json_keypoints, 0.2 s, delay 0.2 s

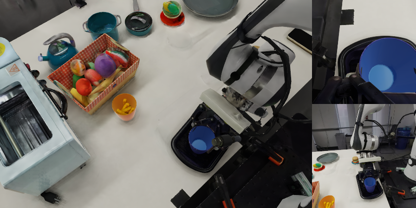R 321 37 54, -2 64 -77, 100 1 -3, 74. Camera 224 286 766, 35 -29 -89, -64 -77 -1
{"arm": {"points": [323.9, -39.9, 146.3, 274.2, 36.4, 55.1, 368.2, 36.9, 52.7]}}

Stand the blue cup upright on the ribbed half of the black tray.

{"arm": {"points": [323.8, -40.5, 146.2, 267.2, 36.0, 55.3, 375.0, 36.4, 52.6]}}
